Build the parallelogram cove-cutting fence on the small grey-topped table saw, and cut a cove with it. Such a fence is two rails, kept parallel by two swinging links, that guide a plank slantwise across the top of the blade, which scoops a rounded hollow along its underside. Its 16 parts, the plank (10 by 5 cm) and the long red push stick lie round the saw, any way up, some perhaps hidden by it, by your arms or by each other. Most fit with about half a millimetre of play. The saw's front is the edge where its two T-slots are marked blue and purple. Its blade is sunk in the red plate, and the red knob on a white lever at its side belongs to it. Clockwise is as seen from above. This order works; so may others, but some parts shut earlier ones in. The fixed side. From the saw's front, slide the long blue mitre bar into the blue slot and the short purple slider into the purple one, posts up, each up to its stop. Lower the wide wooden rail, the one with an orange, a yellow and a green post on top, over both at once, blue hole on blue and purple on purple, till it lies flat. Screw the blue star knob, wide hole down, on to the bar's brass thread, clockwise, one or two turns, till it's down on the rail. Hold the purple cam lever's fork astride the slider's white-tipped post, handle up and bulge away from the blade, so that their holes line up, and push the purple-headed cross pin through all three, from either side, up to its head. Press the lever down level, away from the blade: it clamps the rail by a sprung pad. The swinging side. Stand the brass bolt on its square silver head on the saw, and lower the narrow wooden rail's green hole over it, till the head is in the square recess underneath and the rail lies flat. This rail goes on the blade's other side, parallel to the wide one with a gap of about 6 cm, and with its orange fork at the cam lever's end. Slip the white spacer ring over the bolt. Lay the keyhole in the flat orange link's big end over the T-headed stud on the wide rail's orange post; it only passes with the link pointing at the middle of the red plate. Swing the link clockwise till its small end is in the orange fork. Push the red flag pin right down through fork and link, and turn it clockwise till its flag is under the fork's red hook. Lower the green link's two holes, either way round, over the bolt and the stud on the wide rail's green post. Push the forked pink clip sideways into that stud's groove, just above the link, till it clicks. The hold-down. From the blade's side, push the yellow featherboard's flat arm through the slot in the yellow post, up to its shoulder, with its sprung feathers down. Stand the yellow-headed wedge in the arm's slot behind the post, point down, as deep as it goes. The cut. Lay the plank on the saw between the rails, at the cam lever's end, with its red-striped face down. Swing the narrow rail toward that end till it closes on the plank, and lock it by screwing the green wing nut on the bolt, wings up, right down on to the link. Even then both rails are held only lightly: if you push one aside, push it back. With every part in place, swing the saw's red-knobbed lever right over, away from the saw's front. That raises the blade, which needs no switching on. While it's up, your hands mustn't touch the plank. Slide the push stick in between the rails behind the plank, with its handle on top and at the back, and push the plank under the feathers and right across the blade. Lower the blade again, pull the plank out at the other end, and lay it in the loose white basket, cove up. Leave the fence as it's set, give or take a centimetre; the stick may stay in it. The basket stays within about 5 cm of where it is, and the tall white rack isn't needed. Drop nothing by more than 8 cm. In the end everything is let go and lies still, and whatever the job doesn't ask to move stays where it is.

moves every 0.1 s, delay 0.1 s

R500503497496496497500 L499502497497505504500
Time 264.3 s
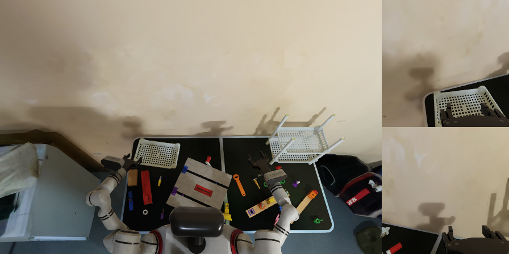C559 R587770367473526593596498529063e582763247 L425773363522559578596500473063e424760265

R500507494492492494500 L498503494494510509500
R501513489490489491500 L495505487492513511494
R501519484489488491500e535484499 L493508482492515511494
R501522480490488492500e530485497 L489512476492515510487
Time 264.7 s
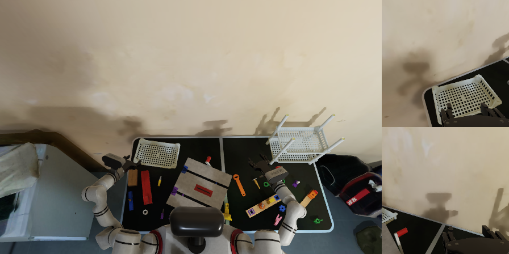C559 R587774363465538586592494540063e591760248 L424775359525568569591508459060e417756267

R502523478491489493500 L489513472492514509490
R502525477491490494500 L488516469492513508487
R501524478492490494500 L488517470493512507491
R502524478492489495500 L487517470494512506488
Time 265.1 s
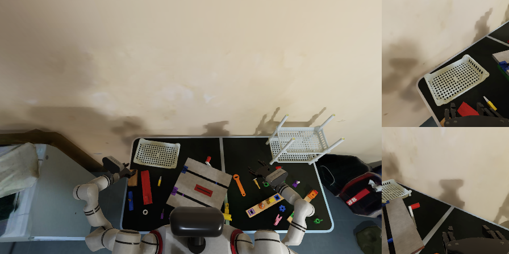C559 R588784355458552574583490554063e600755248 L420781348529578555579513441045e409751265

R502524477491489495500 L488517470494512505492
R501521480491488494500 L488518470493511505488
R500520481491486494500 L489519470494511505492
R500513487491487495500 L490520471494512504488
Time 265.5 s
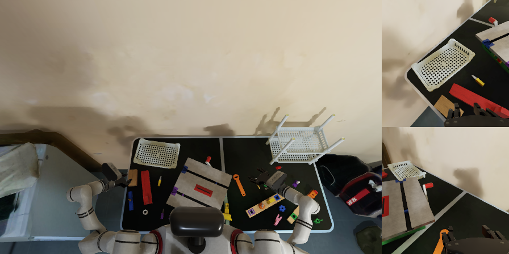C559 R588793346451564560572491569063e606750250 L415788336531585543566514426031e405748261

R500507492492488495500 L490521471494512504492
R501502498496492497500 L490521472494513504494
R501500500498497499500 L491522472493513504500e491491490
L492524475493514503500e491491494
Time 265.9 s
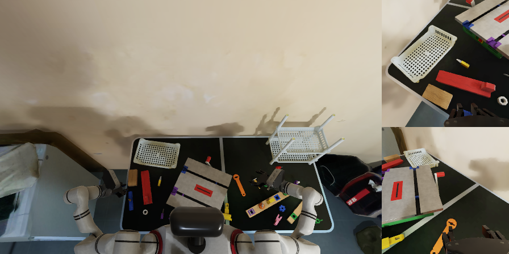C559 R589796344448571547562494578063e611746256 L412796324533590530550510414021e403746257

L493524479494514503500
L496516487496508502500
L499514492496508502500
L499515494496510502500
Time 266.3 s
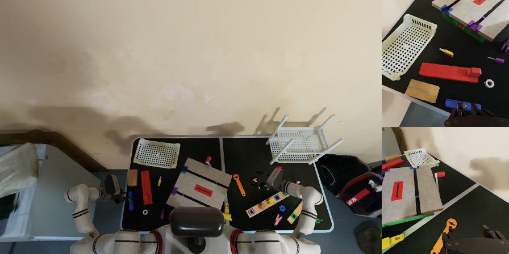C559 R589796344447571547562494578063e612746257 L410805317534592518535505406021e401744257

L499515494496509501500
L499511496497507501500
L500509498498504501500
L501508501
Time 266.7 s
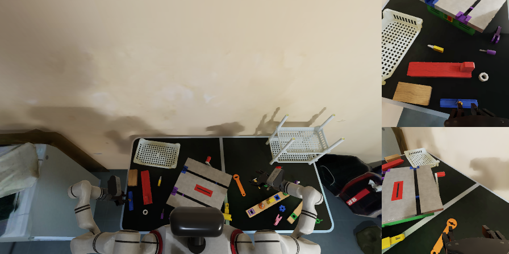C559 R589796344447571547562494578063e612746257 L410810315534594509524501403021e400743260

L501508500500502500500
L502507500
L502507500499501500500
L503507500
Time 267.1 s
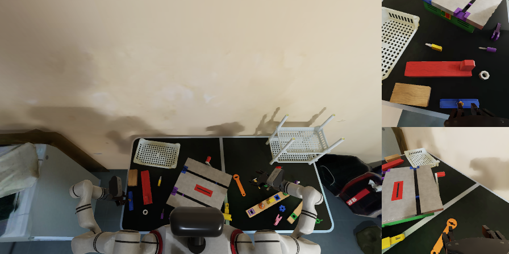C559 R589796344447571547562494578063e612746257 L411813315534594508522501402021e401744260

L502505500
L501503500
hold
hold
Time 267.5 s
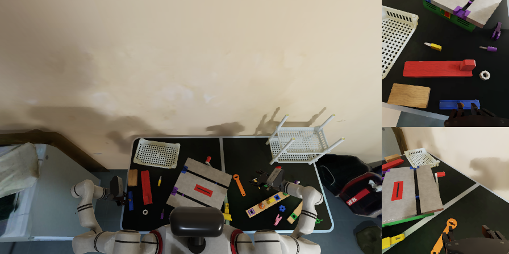C559 R589796344447571547562494578063e612746257 L411814315534594507521500402021e402744261

hold
L500507502
L499513503500501501500
L500510502
L502508502
L503508501
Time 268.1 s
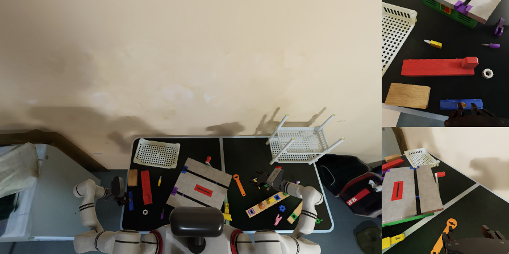C559 R589796344447571547562494578063e612746257 L411818315533594507520500402021e402745261

L503508501
L502506500
L502505500
L503506500
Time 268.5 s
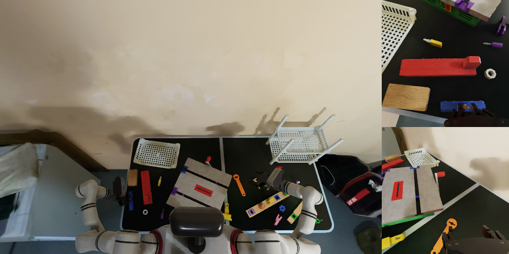C559 R589796344447571547562494578063e612746257 L412821316533594507520500402021e403746262

L502507500
L502507500
L502504500500500500480
L501501500500500500480
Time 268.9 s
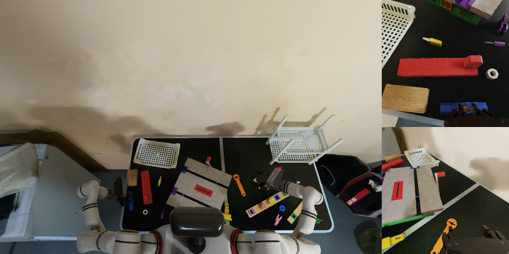C559 R589796344447571547562494578063e612746257 L413823316533594507520500402016e404747262

L500500500500500500490
L500500500500500500493
L500500500500500500493
L500500500500500500493
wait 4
L500489500
L500478500
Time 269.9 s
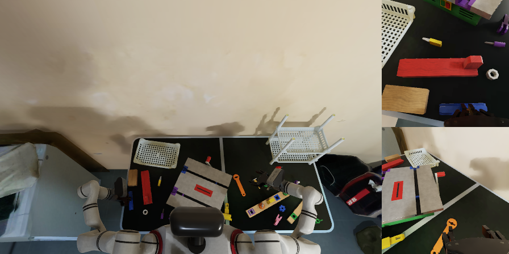C559 R589796344447571547562494578063e612746257 L413823316533594507521500402008e404747262

L503470504500494501494
L507469507500488501493
L514473511500488501494
L519477513500489501493
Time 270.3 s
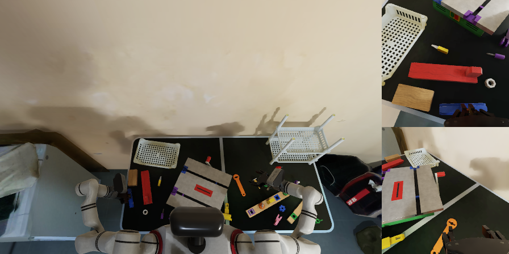C559 R589796344447571547562494578063e612746257 L415812318531594510532500405008e403746262

L524480517500491501494
L525483518500492501494
L526485519500493501493
L526486519500493501494
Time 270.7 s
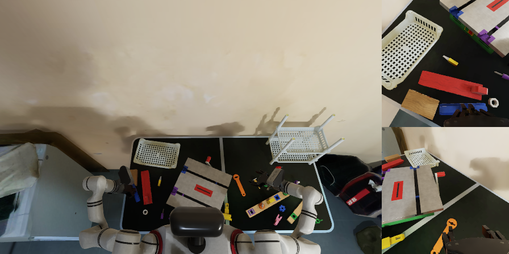C559 R589796344447571547562494578063e612746257 L424804325528595514546499411008e406747267

L527487520501493501494e503497518
L527488519501494500494e502495518
L526489520501494500493
L527489521501494501494
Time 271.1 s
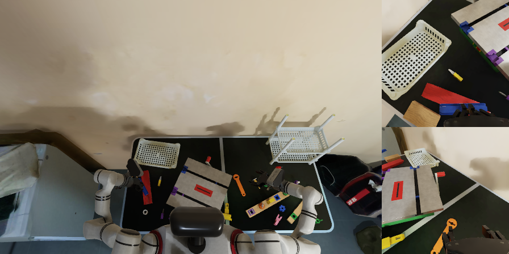C559 R589796344447571547562494578063e612746257 L434799333526595517556499417008e408747274

L529491520500494501494
L529491520500494500493
L528492520501494500493e509494521
L528493520501494500493e509492520
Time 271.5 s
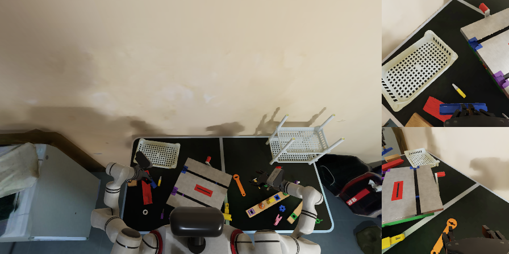C559 R589796344447571547562494578063e612746257 L445796341524595519565500424008e414746284

L527494521501494500493
L528495522501493500493
L530496521501493500493
L530496521501493500493
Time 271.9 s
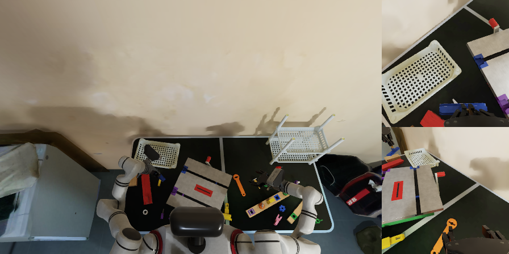C559 R589796344447571547562494578063e612746257 L456794350521595522572500431008e419744292

L529498520501492500493
L529500521501491500493
L529503520501491499493
L528504519501491499493
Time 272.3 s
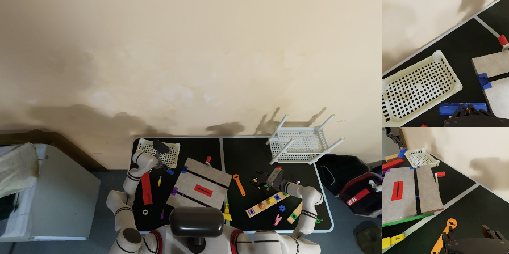C559 R589796344447571547562494578063e612746257 L467794358518595526581500441008e428743299

L518503512501494500493
L514506509501494500493
L511510508501491499493
L512511507501492499493
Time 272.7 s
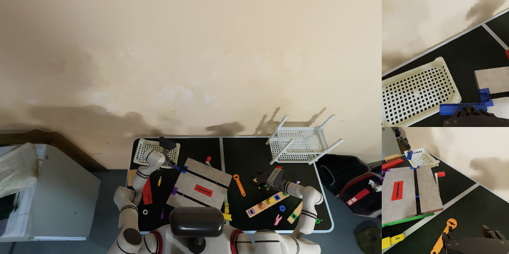C559 R589796344447571547562494578063e612746257 L473796363516595529586501450008e435743302

L509509506501494499493
L505505504500497500493e500498502
L502505502500498500493e497498501
L500505502
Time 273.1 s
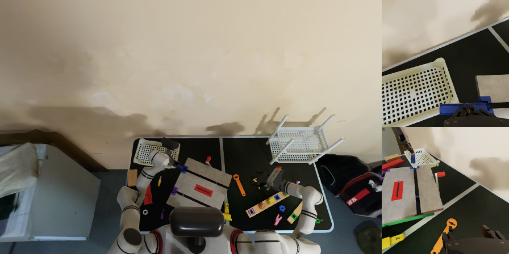C559 R589796344447571547562494578063e612746257 L477800365514594530591500458008e438744301

L499507500500498500493
L500507500
L501507500
L500507500500498500493
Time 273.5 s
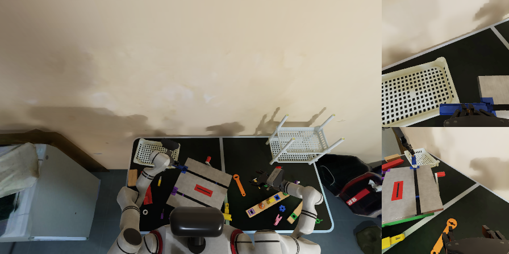C559 R589796344447571547562494578063e612746257 L477802366514594531591500459008e437745301

L500505500
L500503500e494499500
Le493498501
hold
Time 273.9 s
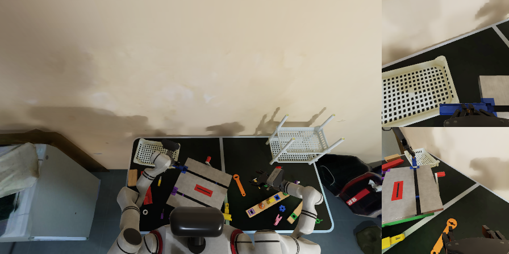C559 R589796344447571547562494578063e612746257 L477804366513594531592500461008e437745300

hold
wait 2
L499502500501500499493
L498505500
L498506500500501500493
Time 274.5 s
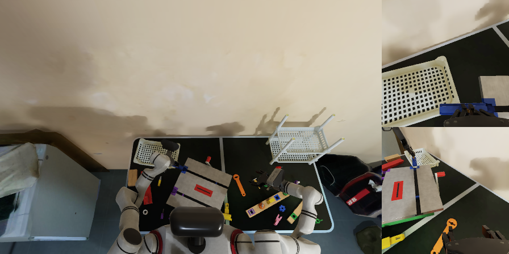C559 R589796344447571547562494578063e612746257 L477804366514594532592500461008e436745300

L502503499
L506501497
L507500497
L507500497
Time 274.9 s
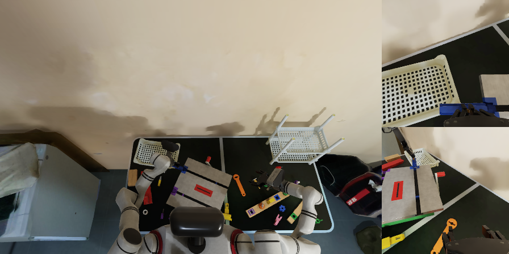C559 R589796344447571547562494578063e612746257 L477806365514594531592500460008e436746300

L507500497e498497502
L508499497e497497503
L508499496
L509500496
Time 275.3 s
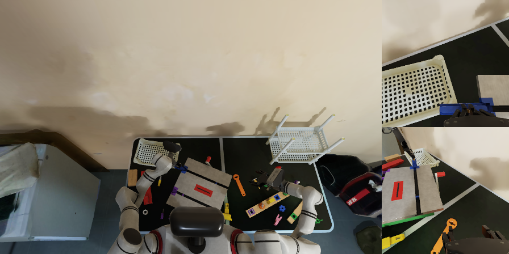C559 R589796344447571547562494578063e612746257 L479806365513594532592500461008e436745300

L509500497
L508499497
L509500496
L510500496
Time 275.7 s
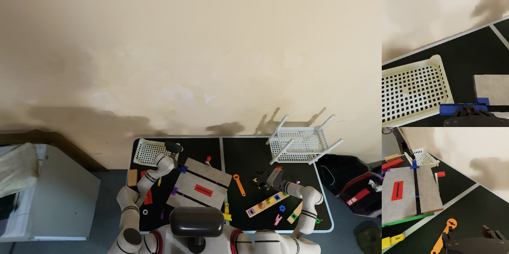C559 R589796344447571547562494578063e612746257 L482806363513594531592500461008e437745300

L507499497e498497503
L509500496e497496503
L509500496
L507499497
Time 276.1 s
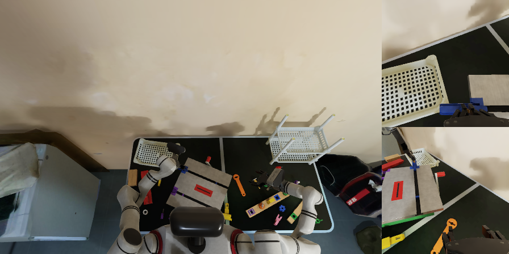C559 R589796344447571547562494578063e612746257 L484806362514594532592500461008e437744301

L509499496
L509499496
L507500497
L507500497
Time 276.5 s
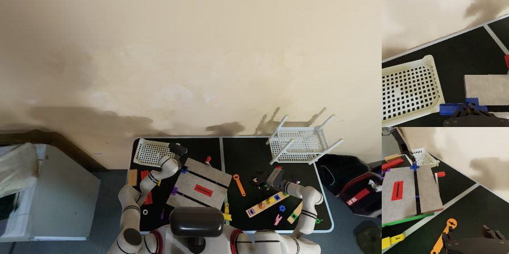C559 R589796344447571547562494578063e612746257 L487806361514594531592500460008e438744301

L507499497e499496503
L509499496e498495504
L509499496
L507500497
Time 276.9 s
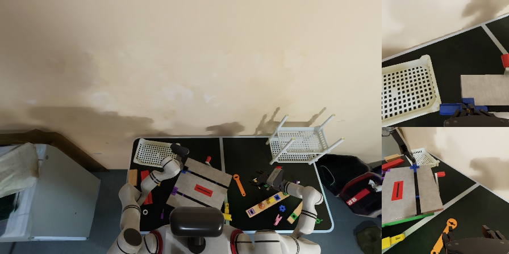C559 R589796344447571547562494578063e612746257 L489806360514594531592500461008e439743302

L508500497
L508499497
L509499496
L508500496
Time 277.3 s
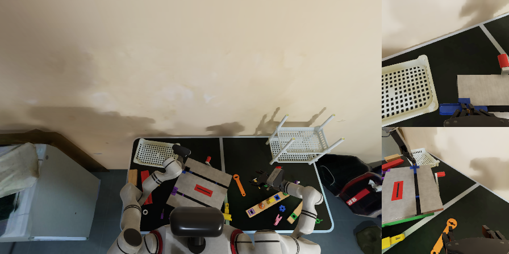C559 R589796344447571547562494578063e612746257 L491806359514594531592500460008e440743303

L508500497e499495504
L508499497e499494505
L509499496
L507500497
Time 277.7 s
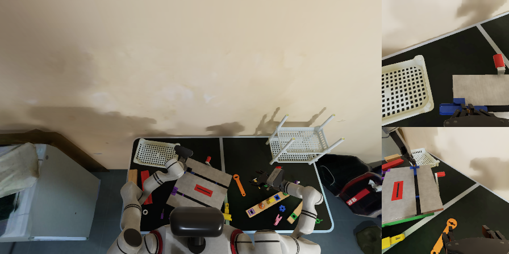C559 R589796344447571547562494578063e612746257 L494806358514594531592500460008e441742304

L508500497
L508499497
L508499497
L507500497e500495504
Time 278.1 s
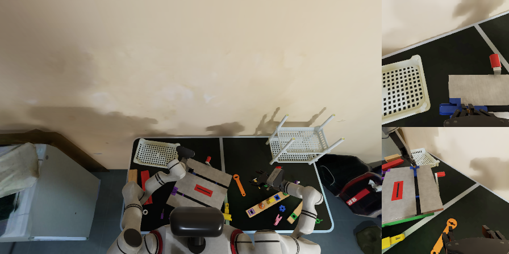C559 R589796344447571547562494578063e612746257 L496806357514594531592500460008e442742304

L508500497e499494505
L508499497
L508499497
L507500497
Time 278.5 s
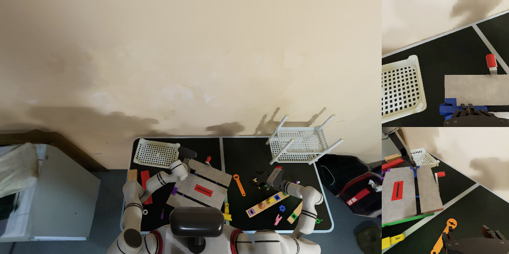C559 R589796344447571547562494578063e612746257 L499806356514594531592500460008e443741305

L507500497
L507500497
L508499497e502494504
L509499497e501493505
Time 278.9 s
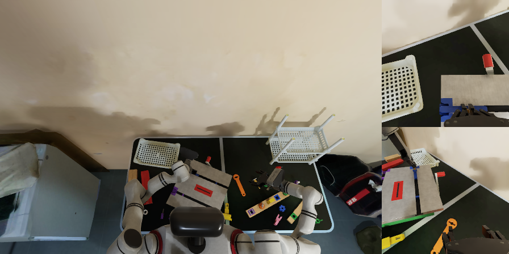C559 R589796344447571547562494578063e612746257 L501806355514594531592500461008e444740306

L508499497
L506500498
L507500498
L507499498
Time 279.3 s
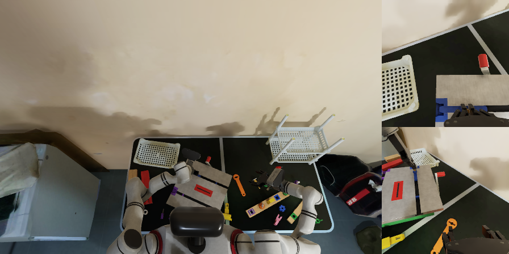C559 R589796344447571547562494578063e612746257 L504806354514594531592500460008e445739307

L508499497501500500493
L509499497e502494504
L509499497e501492505
L510499497
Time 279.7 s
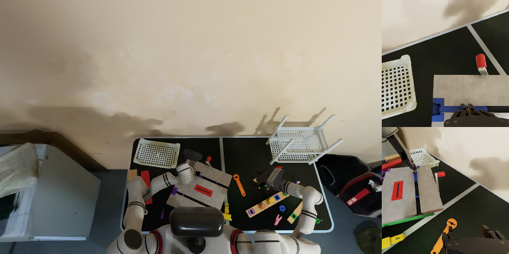C559 R589796344447571547562494578063e612746257 L506806353513594532592501461008e447738308

L506499499
L507499498
L508499498
L508499498
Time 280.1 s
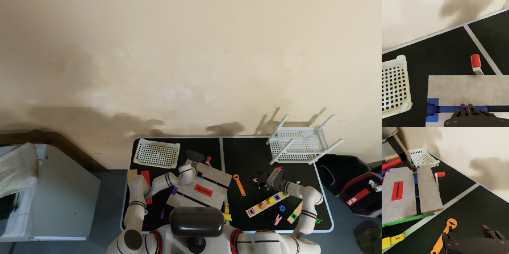C559 R589796344447571547562494578063e612746257 L508806352513594532592500461008e448737309

L508499498e502493504
L508499498e501492505
L507499499
L507499499
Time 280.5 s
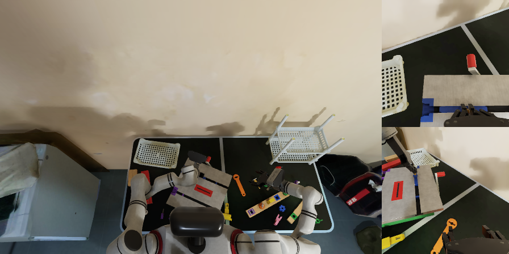C559 R589796344447571547562494578063e612746257 L511806351513594532592501461008e450735310

L508499498
L510499497
L512499496
L509499498e503493504
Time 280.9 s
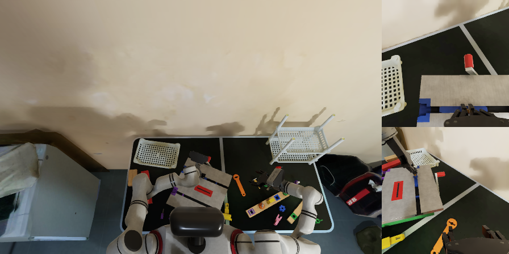C559 R589796344447571547562494578063e612746257 L513806350513594532592501461008e452734310

L508499498e503492505
L507499499
L508499498
L509499498
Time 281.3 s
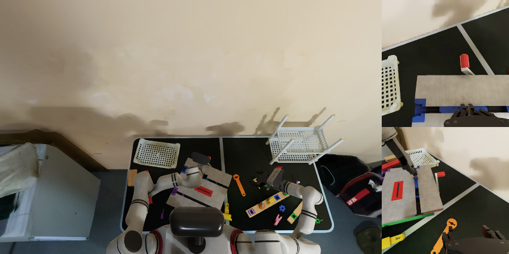C559 R589796344447571547562494578063e612746257 L515806349513594532592501461008e453732311

L511499497
L512499497e504493503
L511499497e504492504
L509499498
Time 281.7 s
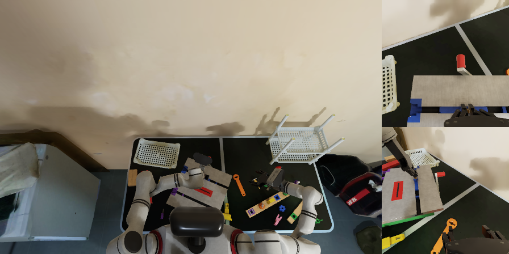C559 R589796344447571547562494578063e612746257 L518806348513594532592501461008e455731311

L509499498
L511498497
L500500500500500500493
hold
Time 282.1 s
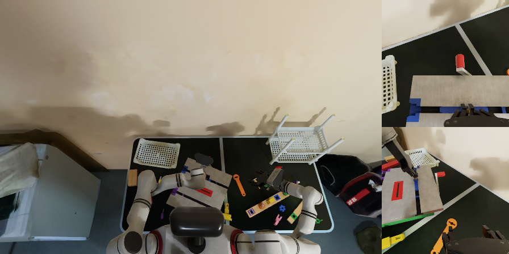C559 R589796344447571547562494578063e612746257 L518806348511594532592502462008e457730312

hold
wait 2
L503500499
L506500498
L508499497
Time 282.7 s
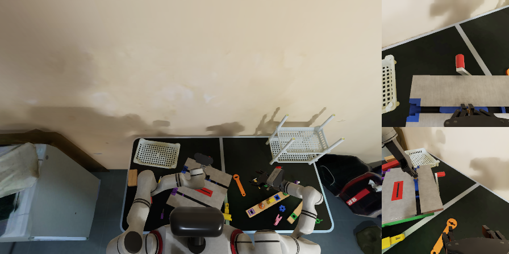C559 R589796344447571547562494578063e612746257 L518806348511594532592502462008e457730312

L509499496
L511499495
L513499494e504492503
L515499494500502497493e504491503
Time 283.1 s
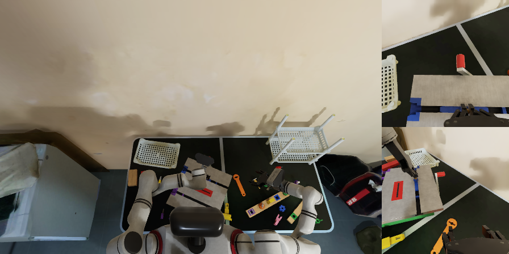C559 R589796344447571547562494578063e612746257 L518806348509594533593504463008e458729312

L515499494500502497493
L500500500500500500493
L500500500
hold
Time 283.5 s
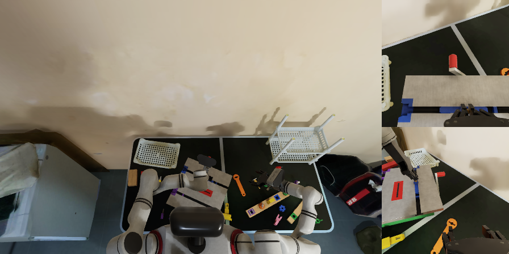C559 R589796344447571547562494578063e612746257 L522806346512594532592501462008e459727313

hold
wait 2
L502500499500500499493
L504500498
L505500498500501498493
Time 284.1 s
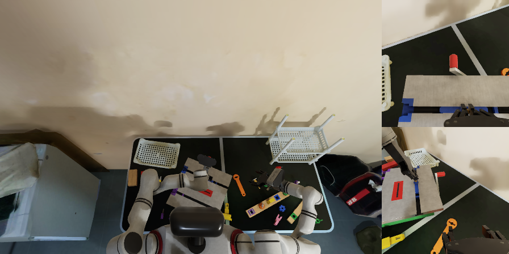C559 R589796344447571547562494578063e612746257 L522806347512594532592502462008e460727313

L507500497
L506500497e501494502
L506500497e502492503
L504500498
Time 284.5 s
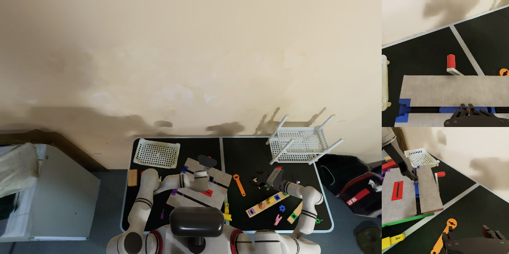C559 R589796344447571547562494578063e612746257 L524806346513594532592500462008e460727313

L504500498
L503500499
L504500498
L503500499
